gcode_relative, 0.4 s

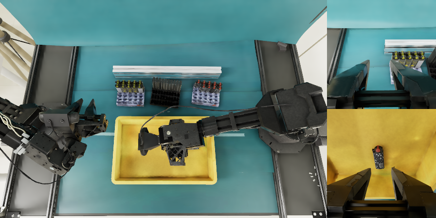R -71 -56 69, -1 -32 -95, 100 -1 0, 31. L 43 258 215, 94 -4 -35, -3 -100 3, 32. Camera -158 24 806, 29 -1 -96, 0 -100 1

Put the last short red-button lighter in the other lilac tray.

T1 G91 G1 X-2.1 Y0.0 Z-16.9 A-0.5 B-0.1 C0.5 S31.6
T2 G91 G1 X0.0 Y0.0 Z0.0 A0.0 B0.0 C0.0 S32.0
